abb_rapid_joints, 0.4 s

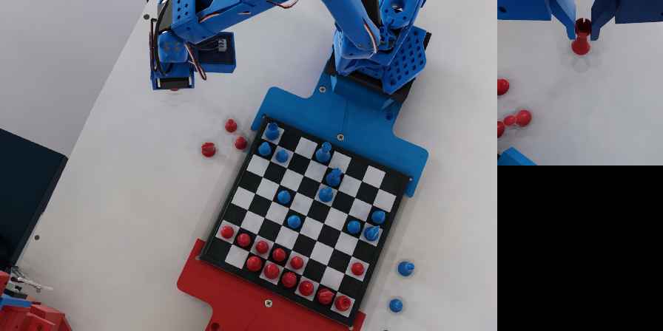R joints 64 32 8 46 95, 110 -207 46, 6 -6 -100, -89 -45 -3, 9. Camera 335 -12 725, -24 -10 -97, -40 92 0
MoveAbsJ [64.4,31.7,8.2,46.0,95.2], vmax, fine, tool0;
g_MoveTo 8.7;

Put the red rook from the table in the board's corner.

MoveAbsJ [42.7,25.5,7.8,53.3,90.1], vmax, fine, tool0;
g_MoveTo 0.0;
